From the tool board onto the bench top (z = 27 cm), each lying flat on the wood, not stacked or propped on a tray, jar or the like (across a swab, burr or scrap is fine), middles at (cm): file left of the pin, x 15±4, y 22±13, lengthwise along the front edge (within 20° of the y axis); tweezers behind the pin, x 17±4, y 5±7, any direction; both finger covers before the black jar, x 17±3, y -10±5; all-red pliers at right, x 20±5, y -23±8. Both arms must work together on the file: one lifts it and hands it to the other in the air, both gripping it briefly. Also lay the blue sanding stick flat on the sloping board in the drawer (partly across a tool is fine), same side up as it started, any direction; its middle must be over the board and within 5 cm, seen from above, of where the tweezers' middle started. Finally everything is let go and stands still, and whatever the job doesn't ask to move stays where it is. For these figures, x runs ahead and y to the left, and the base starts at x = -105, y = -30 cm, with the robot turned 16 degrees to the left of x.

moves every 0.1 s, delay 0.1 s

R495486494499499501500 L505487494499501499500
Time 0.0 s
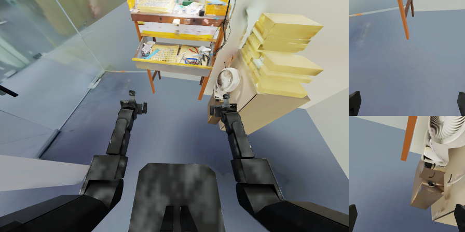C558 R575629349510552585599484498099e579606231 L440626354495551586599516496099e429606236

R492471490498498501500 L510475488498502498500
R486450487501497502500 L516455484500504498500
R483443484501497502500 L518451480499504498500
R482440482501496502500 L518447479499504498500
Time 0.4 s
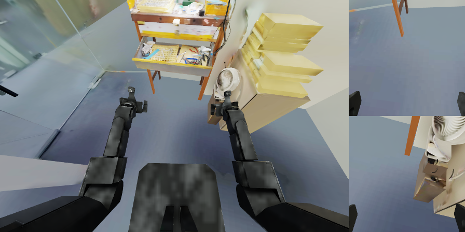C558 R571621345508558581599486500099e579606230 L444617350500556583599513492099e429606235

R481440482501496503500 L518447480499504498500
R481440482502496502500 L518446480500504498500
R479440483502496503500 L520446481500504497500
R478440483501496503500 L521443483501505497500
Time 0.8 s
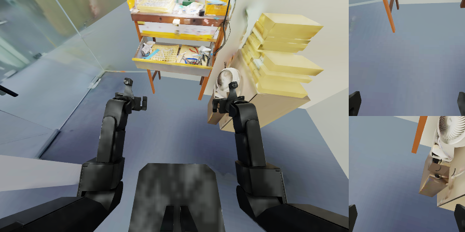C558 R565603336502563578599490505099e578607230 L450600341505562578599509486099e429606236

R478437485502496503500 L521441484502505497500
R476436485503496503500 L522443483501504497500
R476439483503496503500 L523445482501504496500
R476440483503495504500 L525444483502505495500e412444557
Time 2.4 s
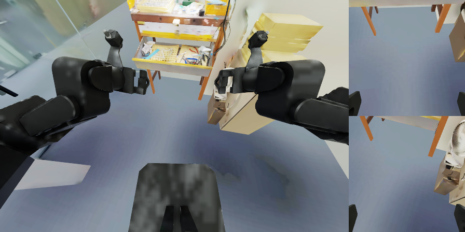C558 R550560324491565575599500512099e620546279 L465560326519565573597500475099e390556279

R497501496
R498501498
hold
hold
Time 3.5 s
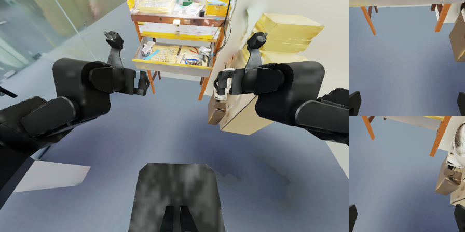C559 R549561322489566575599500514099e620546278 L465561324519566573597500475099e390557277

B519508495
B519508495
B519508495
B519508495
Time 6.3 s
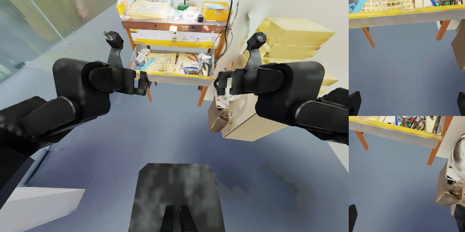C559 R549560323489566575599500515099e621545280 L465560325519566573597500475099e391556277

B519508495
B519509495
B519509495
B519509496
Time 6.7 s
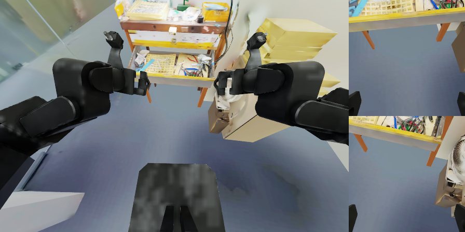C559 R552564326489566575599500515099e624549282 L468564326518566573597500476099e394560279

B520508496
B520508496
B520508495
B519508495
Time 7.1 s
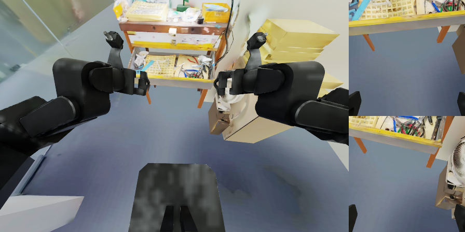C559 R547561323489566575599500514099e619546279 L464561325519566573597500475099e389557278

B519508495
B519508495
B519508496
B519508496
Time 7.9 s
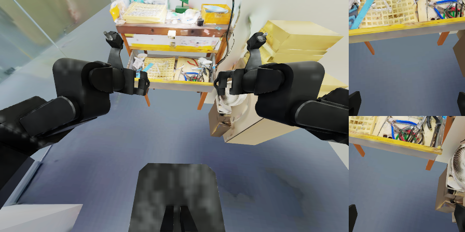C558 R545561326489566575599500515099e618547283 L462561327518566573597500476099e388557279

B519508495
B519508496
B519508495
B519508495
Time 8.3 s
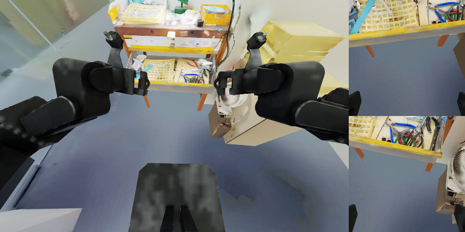C558 R549560322489566575599500514099e621546279 L466560324519566573597500475099e391557277

B520508496
B520508495
B520508495
B519509496
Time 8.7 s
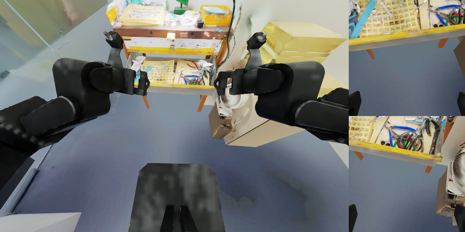C559 R548562323489566575599500515099e620548280 L464562324518566573597500476099e390558277

B519509495
B519509496
B519508496
B519508495
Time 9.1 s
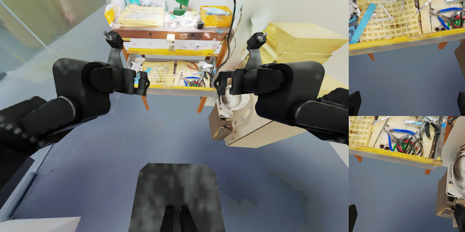C558 R547559328489566575599500514099e619544284 L463559330519566573597500475099e388555283

B519508495
B519508495
B519508495
B519508496
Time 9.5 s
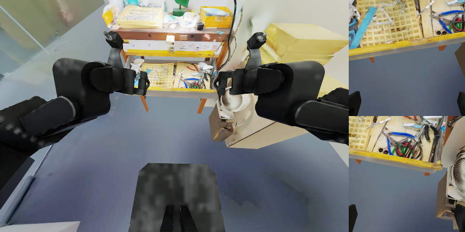C558 R548560323489566575599500515099e621546279 L465560324518566573597500476099e390557276

B519509496
B519509495
B519509495
B519508495
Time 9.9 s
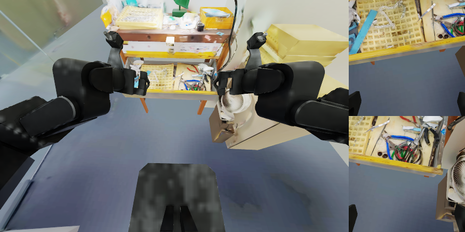C558 R548563324489566575599500515099e620548280 L464563325519566573597500475099e390559278

B519508496
B519508496
B519508495
B520508495
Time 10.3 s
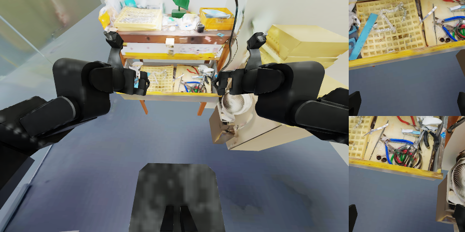C559 R551560321489566575599500514099e622546277 L467560323519566573597500475099e392557276

B520509496
B520509496
B519509495
B519508495
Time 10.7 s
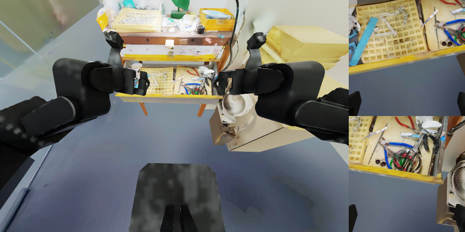C558 R550558322489566575599500515099e622543279 L466558323518566573597500476099e392554275

B519508495
B519508495
B519508496
B519509496
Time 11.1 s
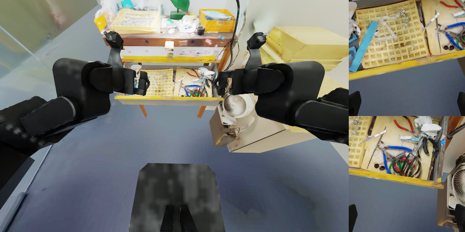C558 R548560324489566575599500514099e620546280 L465560326519566573597500475099e390556279

B519509496
B519509495
B519508495
B519508495
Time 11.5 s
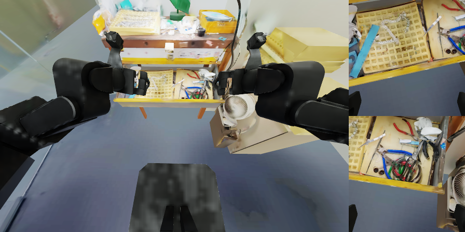C558 R548561322489566575599500515099e620547278 L464561323519566573597500475099e390558276

B519508495
B519508496
B519508496
B519509496
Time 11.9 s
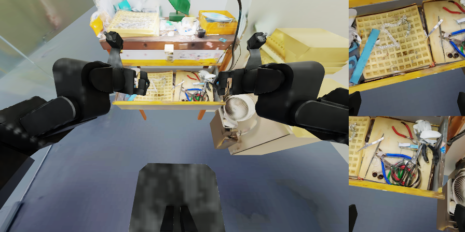C559 R547560325489566575599500515099e619545281 L463560326518566573597500476099e389556278

B519509495
B519509495
B519508495
B519508495
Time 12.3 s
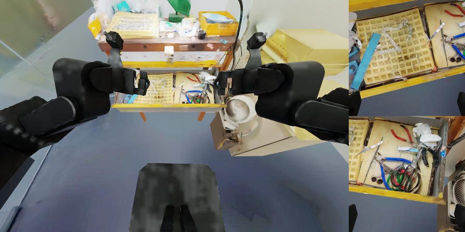C559 R549560324489566575599500515099e621546281 L466560325518566573597500476099e391556278

B519508496
B519508496
B519509496
B519509495
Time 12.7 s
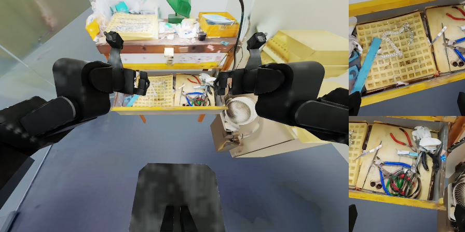C559 R547561324489566575599500515099e620547280 L464561325518566573597500476099e389557277

B519509495
B519508495
B519508495
B519508496
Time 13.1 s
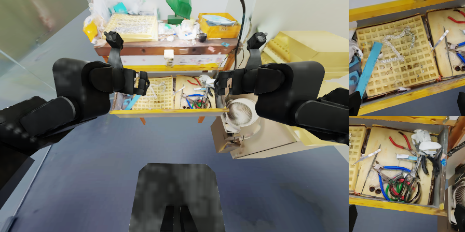C559 R549560322489566575599500515099e621546278 L466561323519566573597500475099e391557276

B519508496
B519509495
B519509495
B519509495
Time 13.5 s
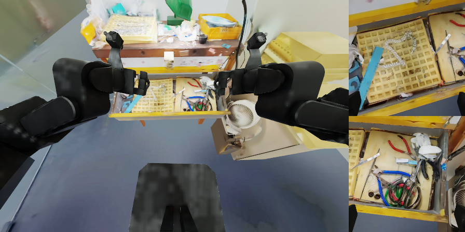C557 R545555322489566575599500515099e617541279 L462555323518566573597500476099e387552276

B520509495
B520508496
B519508496
B519508496
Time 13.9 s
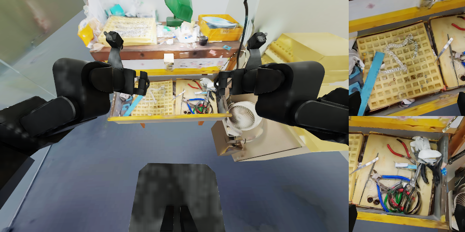C559 R547560325488566575599500515099e620546281 L464560325518566573597500476099e390556278

B519508495
B519509495
B519509495
B519509495
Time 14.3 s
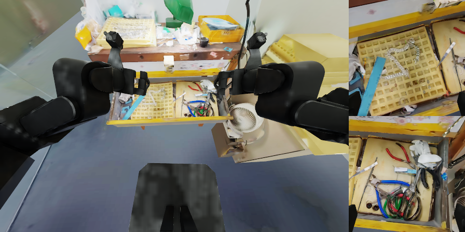C558 R549560323489566575599500514099e621546279 L466561325519566573597500475099e391557278

B519509496
B519508496
B519508496
B519508495
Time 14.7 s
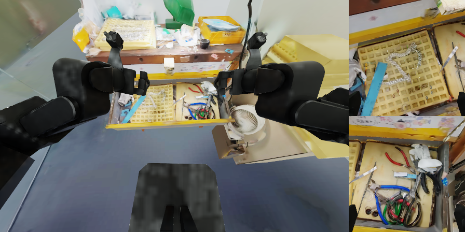C559 R550563321489566575599500514099e622549277 L467563322519566573597500475099e392559275

B519508495
B519509495
B515507497
B510505498
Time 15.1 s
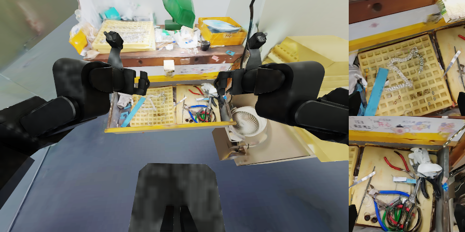C558 R546560323490566575599500513099e618546278 L463560326520566573596500474099e387556280

B506503499
hold
hold
hold
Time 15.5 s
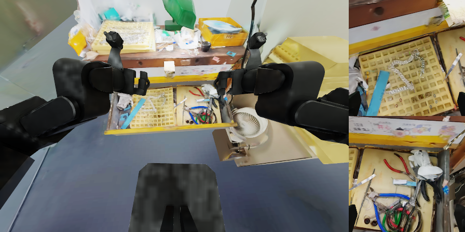C558 R549560324489566575599500515099e621546279 L465560325518566573597500476099e391556277

hold
R499506505501494499494
R497513511502489498494
R502519514502488498487
R506520520503487497491e520502471
R509521524503489497485
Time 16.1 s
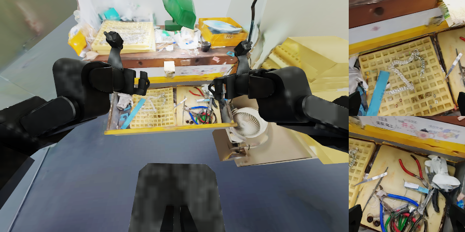C558 R543565326473563573593497537086e625549273 L465560325518566573597500476099e391556277

R509523524502489496491
R507524524502487496485
R508526525501487496491
R511526527501489495485
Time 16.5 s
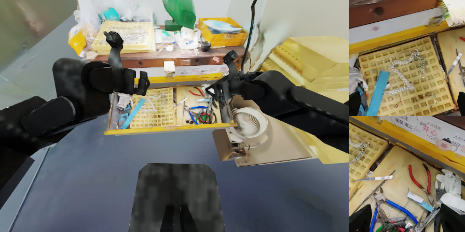C558 R540573333457561567580491560066e629548267 L465560325518566573597500476099e391556277

R510527527502488495491
R508527525502487495485
R509527527501488495491
R506526528502487496485
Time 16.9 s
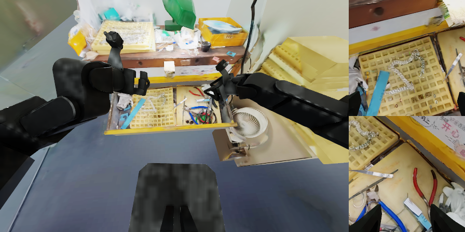C558 R539583339445561557563486577046e629547268 L465560325518566573597500476099e391556277

R503527529502486496490
R497528527501490496487
R496526526501495497493e482511518
R495523519501495498500e484511514
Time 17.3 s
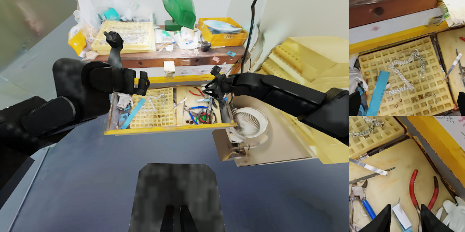C558 R538592348437562547546480587028e625546274 L465560325518566573597500476099e391556277

R496518516500497499500
R501510512
R500509509
R497509506
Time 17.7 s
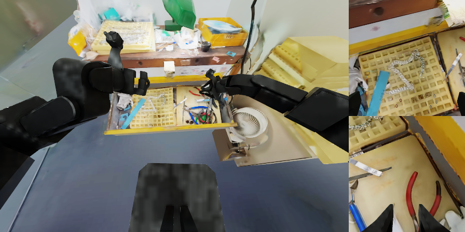C558 R536598352436562545542480589025e621549278 L465560325518566573597500476099e391556277

R495511505
R496510504
R498509505
R498509505
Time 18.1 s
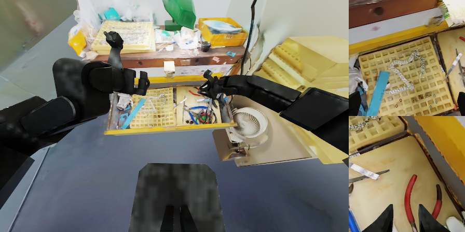C558 R535600354435562545541479589025e619550280 L465560325518566573597500476099e391556277

R496509505
R497508504
R499506502
R501504501
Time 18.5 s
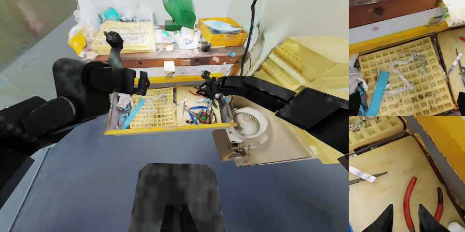C558 R533601355435562545542479589025e617551281 L465560325518566573597500476099e391556277

R501503501
R501503501
R501503501
R501503501
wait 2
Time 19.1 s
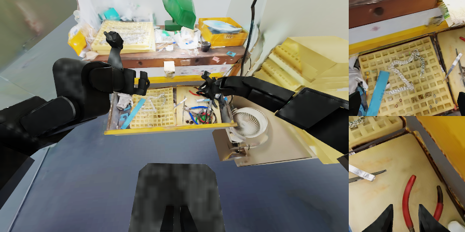C558 R534602355436562545542479588025e617552282 L465560325518566573597500476099e391556277

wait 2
R494510505
R488520510
R486523509
R490521507
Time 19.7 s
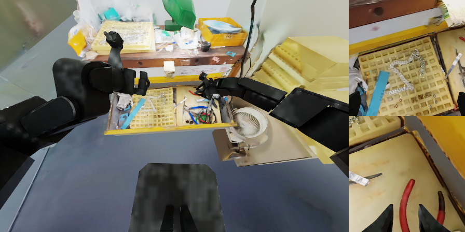C558 R530606358436562545541478588025e614553284 L465560325518566573597500476099e391556277

R497516505
R499512504
R498508502
R498507501
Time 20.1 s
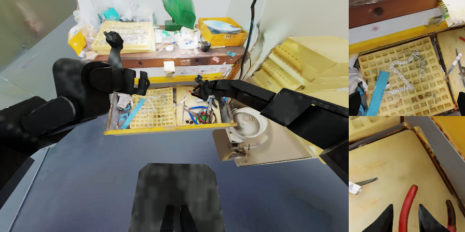C558 R528611361436562545542479588025e609555287 L465560325518566573597500476099e391556277

R499505500499500500475
R501504499499500500475
R501502499500500500488
R501503499500501500491
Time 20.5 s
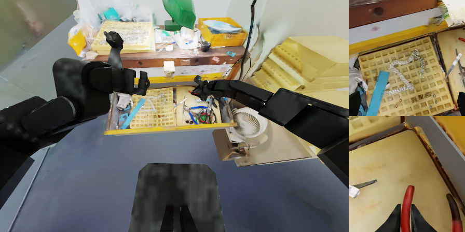C558 R527611361436562545541479588010e608556287 L465560325518566573597500476099e391556277

R502503498499501500491
R501503497499500500491
R499501498
R497498500
R494495501
R491492503
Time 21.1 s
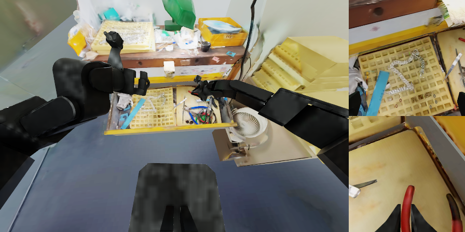C558 R527612361436562545541479589010e608556287 L465560325518566573597500476099e391556277

R493483499
R495473496
R499471488
R500472484503499502491
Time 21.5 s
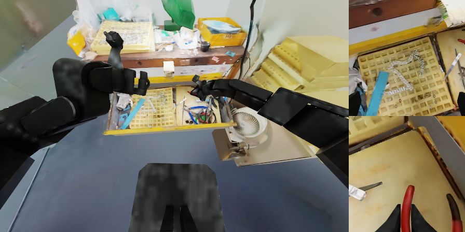C558 R525610359437565543541480589010e608556287 L465560325518566573597500476099e391556277

R505475486502500502491
R502480487
R499483489e509502490
R500483491502499502491e508502491
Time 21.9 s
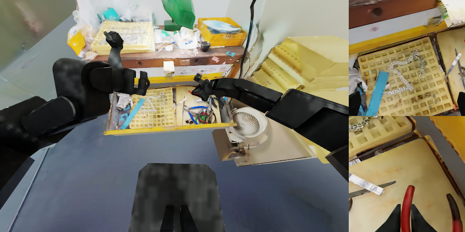C558 R526605354437564544541480589010e613555284 L465560325518566573597500476099e391556277

R502484494502500502491
R503485494
R503484495
R502484494
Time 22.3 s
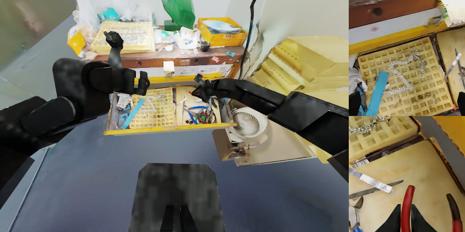C558 R526603351437564544541480589010e614556282 L465560325518566573597500476099e391556277

R502485496
R501487499
R501488501
R501489501
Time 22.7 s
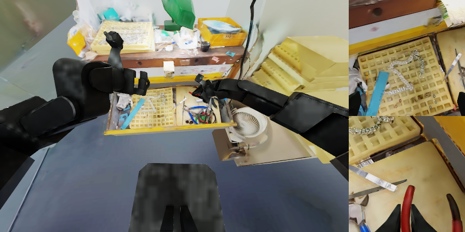C558 R526602350437564544541480589010e615555281 L465560325518566573597500476099e391556277

R501489501
R501489501
R502492501
R501495501
R500496501
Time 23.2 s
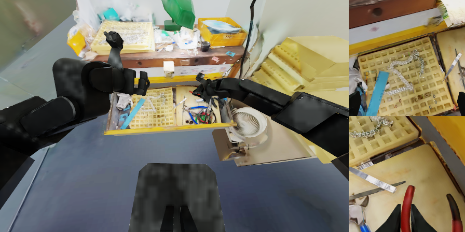C558 R526600350436563544541479589010e616555281 L465560325518566573597500476099e391556277

R500497500
hold
hold
hold
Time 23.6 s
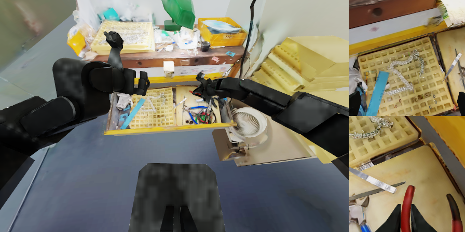C558 R526600350436563544541479589010e617555280 L465560325518566573597500476099e391556277

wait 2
R506487494 L506505501501503501494
R512475489 L512511503502505502494
R510478491 L510514500499504501500
R508474492502498500492 L513517501498505501489e502494507
R508469490 L516517503500507502489e503493509
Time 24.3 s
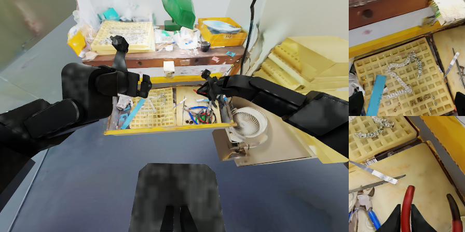C558 R531594346437564544542481589010e621551277 L469563325522564574595502470091e391557277

R512461490503498500491 L514516505501507505494
R514460495503496498492 L513517506500506503490
R510461496503493498491 L515519505499507503490
R509460499503494498492 L517521504499507503494
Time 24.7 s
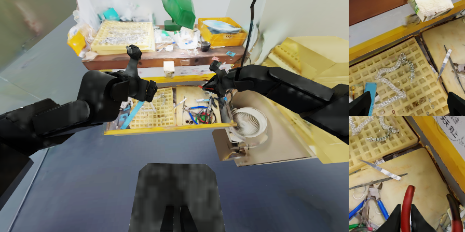C558 R535582342435564541537480591010e626545274 L475567327528563573591507460075e392557279

R511461502503493497492 L520522503499507502490
R510462505503490496492e502481505 L520523503499507502489
R510462510503491496491e499482508 L519523503499507503493
R513464520503493496492 L518523504499507503490
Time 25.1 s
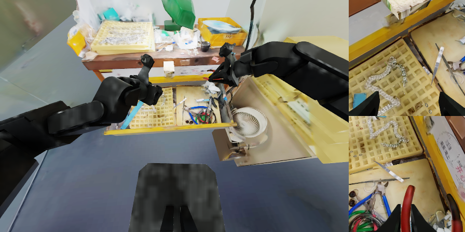C558 R538567339433567532521476595010e629536274 L482573328533562571586511450061e395559280

R513466522502492496492 L519523504499508503490
R511468524502493496492 L518522503499507503494
R510480531501495497492 L518522503499507502490
R512491537499496498492 L520522503500507502489
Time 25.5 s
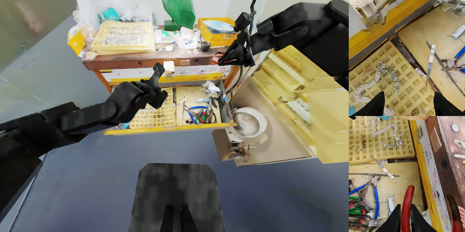C558 R543553344433569526507471596010e627528279 L488580329538562568580515441048e397561281

R514497541498498498492 L517523504500506503493
R514500543 L519523503500507503490
R514503544499502499492 L519523504500508503490
R512506541499501499492 L518522505500507503494
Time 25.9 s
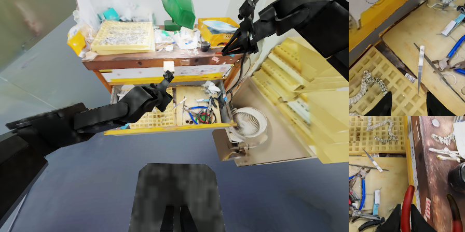C558 R548551356433571521499472596010e620524287 L495587330544562565572519433032e400563283

R508507537 L517525508500506503494
R505509532499503502492 L519529510500506503494
R502512520499502502492 L515532513499504502494
R499514511498502502492 L512531515
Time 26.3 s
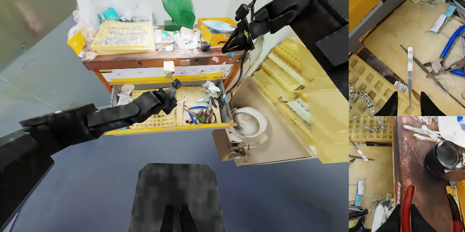C558 R552554368434572522499470595010e613525293 L502596333548563561565522427023e404565285

R497512503498501501514 L506527513
R497508502498501501514e499493501 L505524510
R496493491499500500512e508483495 L505517503
R500487479499500496500 L503511499
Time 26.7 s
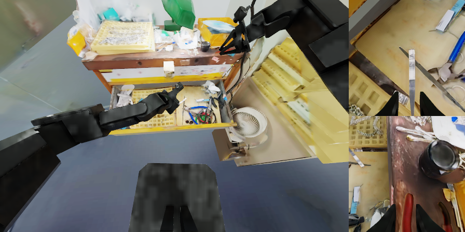C558 R551556369431569521502472596021e613526293 L504603338548563561564523427021e408567286

R501483470501499497500 L503506497
R499494469501498497500 L504505497
R495503470500497496500 L504504497
R493502475499497498500 L504504497
